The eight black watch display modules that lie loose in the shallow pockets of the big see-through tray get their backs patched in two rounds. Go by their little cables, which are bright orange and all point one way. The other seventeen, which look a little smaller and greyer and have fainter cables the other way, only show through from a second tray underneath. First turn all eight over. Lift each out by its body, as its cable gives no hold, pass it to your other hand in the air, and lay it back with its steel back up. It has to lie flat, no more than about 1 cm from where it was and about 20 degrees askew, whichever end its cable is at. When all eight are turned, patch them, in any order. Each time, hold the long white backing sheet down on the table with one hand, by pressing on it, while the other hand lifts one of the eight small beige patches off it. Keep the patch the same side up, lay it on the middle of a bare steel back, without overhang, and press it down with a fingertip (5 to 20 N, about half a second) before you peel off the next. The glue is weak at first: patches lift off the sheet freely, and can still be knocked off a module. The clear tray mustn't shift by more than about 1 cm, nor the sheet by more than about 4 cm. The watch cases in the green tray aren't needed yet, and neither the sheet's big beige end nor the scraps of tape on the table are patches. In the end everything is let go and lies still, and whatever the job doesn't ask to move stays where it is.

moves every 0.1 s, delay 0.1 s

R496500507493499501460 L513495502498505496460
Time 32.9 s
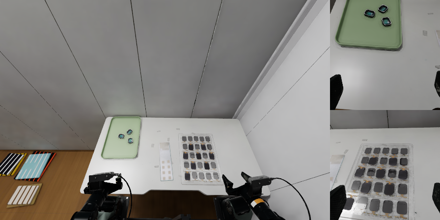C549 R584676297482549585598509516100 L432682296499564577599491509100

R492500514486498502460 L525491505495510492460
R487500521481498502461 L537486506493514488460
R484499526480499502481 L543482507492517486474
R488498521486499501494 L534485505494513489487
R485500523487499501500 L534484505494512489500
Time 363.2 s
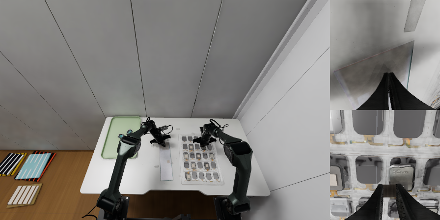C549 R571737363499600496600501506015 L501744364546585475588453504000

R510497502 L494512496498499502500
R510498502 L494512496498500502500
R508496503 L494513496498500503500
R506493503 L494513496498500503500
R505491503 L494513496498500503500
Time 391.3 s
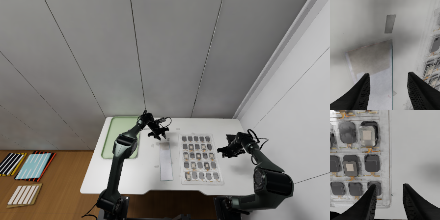C549 R598713334492600499600508499030 L498727371545588483589455505040

hold
hold
hold
hold
hold
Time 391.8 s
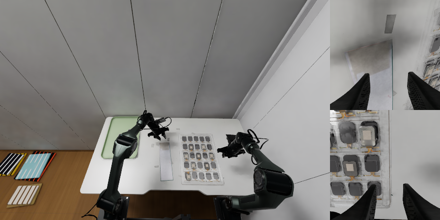C549 R598713334492600499600508499030 L498727371545588483589455505040

done
